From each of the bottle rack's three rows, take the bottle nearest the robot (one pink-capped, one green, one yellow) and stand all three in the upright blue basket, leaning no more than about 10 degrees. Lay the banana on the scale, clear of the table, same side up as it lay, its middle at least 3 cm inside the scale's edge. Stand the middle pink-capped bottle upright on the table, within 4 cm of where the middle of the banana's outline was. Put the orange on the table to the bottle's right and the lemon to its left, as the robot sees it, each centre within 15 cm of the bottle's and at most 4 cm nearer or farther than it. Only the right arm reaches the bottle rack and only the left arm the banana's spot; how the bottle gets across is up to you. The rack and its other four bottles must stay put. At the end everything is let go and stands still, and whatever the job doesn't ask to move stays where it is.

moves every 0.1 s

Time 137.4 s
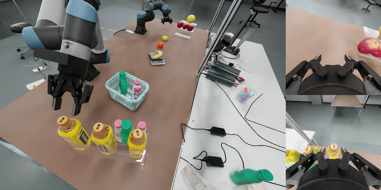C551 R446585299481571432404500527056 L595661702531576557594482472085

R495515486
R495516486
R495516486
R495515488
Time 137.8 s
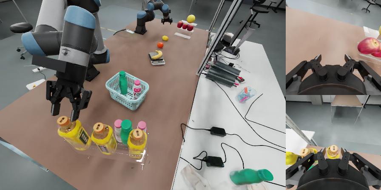C551 R444588296481570432404500527056 L595661702531576557594482472085

R496514489
R496513490
R497511492
R497509494
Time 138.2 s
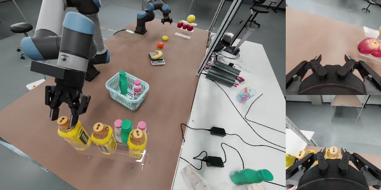C551 R444591293481570432404500527056 L595661702531576557594482472085

R498507496
R499506497
R499505499
R499504499501500500460
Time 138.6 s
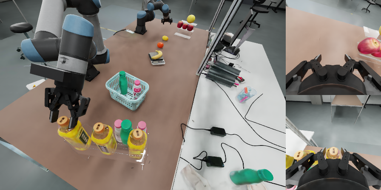C551 R443592292481570432404500527056 L595661702531576557594482472085

R499504499501500500460
R499503499501500500460
R500503500
R500501500500500500460
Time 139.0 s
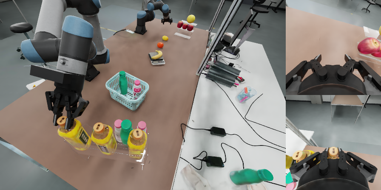C551 R443593292481571432404500527030 L595661702531576557594482472085

R500500500500500500470
R502496503500500500470
R504491507500500500471
R505487510
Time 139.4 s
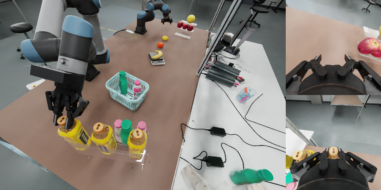C551 R443593292481571432404500527029 L595661702531576557594482472085

R506483513
R505483511
R504485508
R503488505
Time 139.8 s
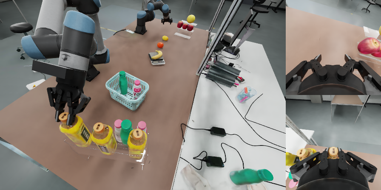C551 R444591295481572433404500527029 L595661702531576557594482472085

R502490503
R501491502
R501492502
R501494501
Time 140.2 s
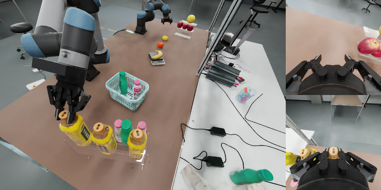C551 R445589295481571432404500527029 L595661702531576557594482472085

R500497501
hold
hold
hold
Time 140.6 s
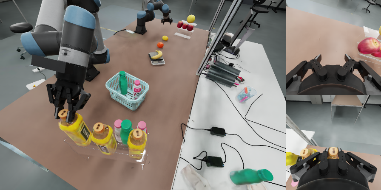C551 R445588296481571432404500527029 L595661702531576557594482472085

R500502499
R500502499
R500502499
R500502499
R500502499
R500502500
R500502500
R510501512500498500490
R535498545500493500490
R566495594500485500490
R562493589500486500490
R578494632500479500490
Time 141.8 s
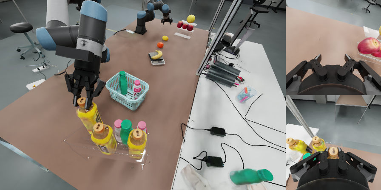C551 R457587311487571431402500518029 L595661702531576557594482472085

R558496606500484500490
R563501644500478500490
R545502613500483500490
R544509645500477500490
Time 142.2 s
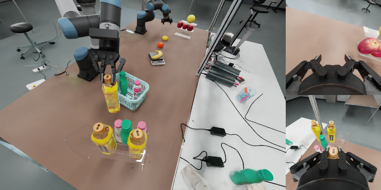C551 R471587337497571430400500504029 L595661702531576557594482472085

R530508612500483500490
R525515632500479500490
R515513599500484500490
R509517605500483500490
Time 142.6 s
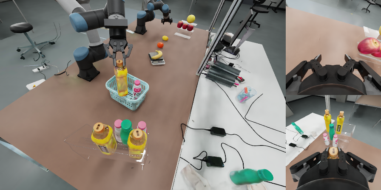C551 R479590369510571430401500486029 L595661702531576557594482472085

R504516588500486500490
R501512565500490500490
R499508542500493500490
R499505523500496500490
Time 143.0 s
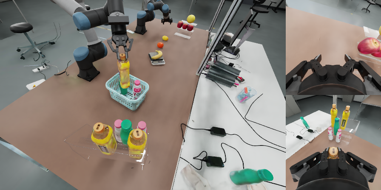C551 R480593386517571432403500477029 L595661702531576557594482472085

R499502512
R499501506
R499500503
R499500502
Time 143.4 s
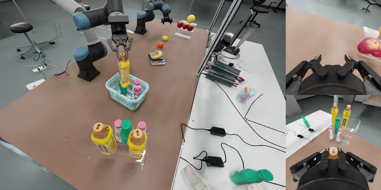C551 R480594388517571432403500475029 L595661702531576557594482472085

hold
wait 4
R502506498
R504522496
R507545493
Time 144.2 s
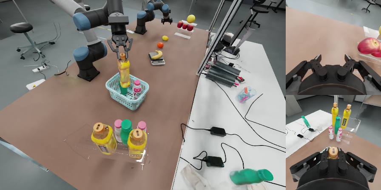C551 R480594388518571432403500475029 L595661702531576557594482472085

R508570493
R506589494
R501600499
R495600504
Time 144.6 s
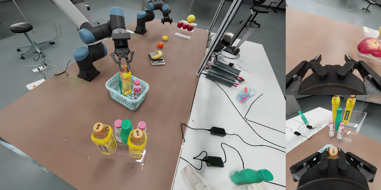C551 R481615387518571432403500475029 L595661702531576557594482472085

R491590507
R490569508
R492546506
R495527504
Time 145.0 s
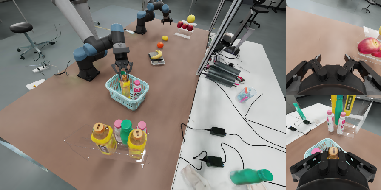C551 R479633388518571432403500475029 L595661702531576557594482472085

R497514502
R498507501
R499503500
hold
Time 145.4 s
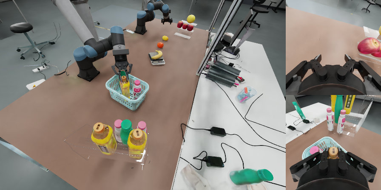C551 R479635389518571432403500475029 L595661702531576557594482472085

hold
hold
R500504499
R500507499
R500506500
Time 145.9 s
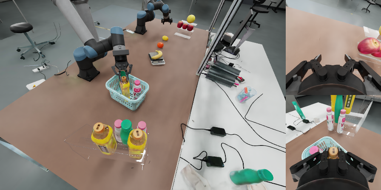C551 R479636389518571432403500475029 L595661702531576557594482472085

R500506500
R500506500
R500505500
R500504500
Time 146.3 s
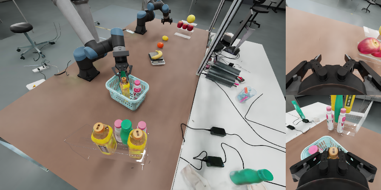C551 R479637389518571432403500475029 L595661702531576557594482472085

R500503500500500500527
R500502500500500500527
R500501500500500500527
R500501500500500500527
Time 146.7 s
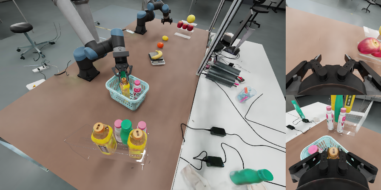C551 R479638389518571432403500475040 L595661702531576557594482472085

R500494500500500500524
R500488500500500500508
R500482500
R500478500
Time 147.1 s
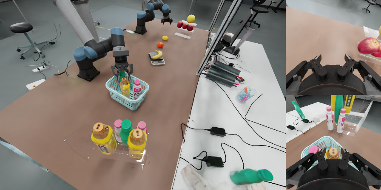C551 R479636389518571432403500475056 L595661702531576557594482472085

R500481500
R500486500
R500491500
R501494499
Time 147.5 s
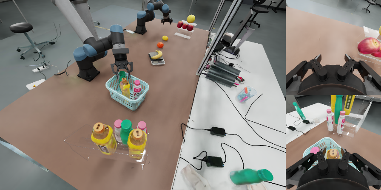C551 R479633389518571432403500475056 L595661702531576557594482472085

R501496499
R501497499
R500498500
hold
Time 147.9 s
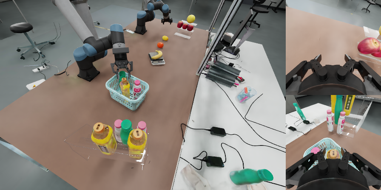C551 R479632389518571432403500475056 L595661702531576557594482472085

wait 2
R504499487
R513495451501498501500
R520490399502496501500
R518486345502494501500
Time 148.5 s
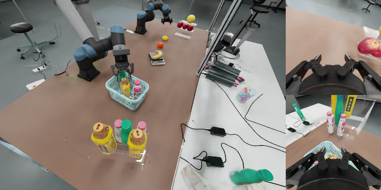C551 R481631382518571432403500475056 L595661702531576557594482472085

R513489363502494500500
R506493396501496500500
R492494380499495499500
R480495368498494499500
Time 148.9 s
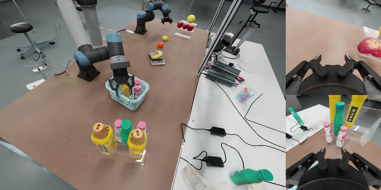C551 R484628347521572434405500470056 L595661702531576557594482472085

R480497389498495500500
R477498401498495500500
R483500435498497500500
R489501460
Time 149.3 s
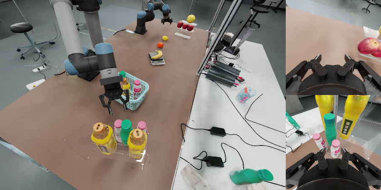C551 R479627323524571434406500466056 L595661702531576557594482472085

R494502478
R497502489
R499502495
R500502498
